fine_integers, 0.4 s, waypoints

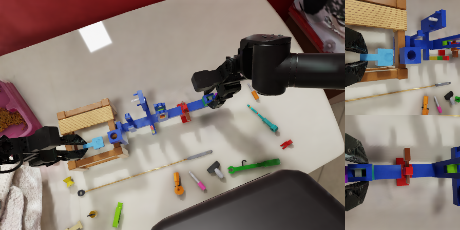R 381 -178 95, 1 26 -97, 100 -3 0, 30. L 351 258 146, -2 -53 -85, -100 6 -2, 13. Camera 168 29 942, 23 -8 -97, -33 -94 0
38067,-17785,9450,-21102,-20570,-2809,2968,35078,25819,14641,18479,-19661,5438,1270

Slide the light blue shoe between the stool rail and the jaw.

38050,-17330,9192,-21072,-20542,-2890,0,35323,25309,13241,18493,-19616,5394,0
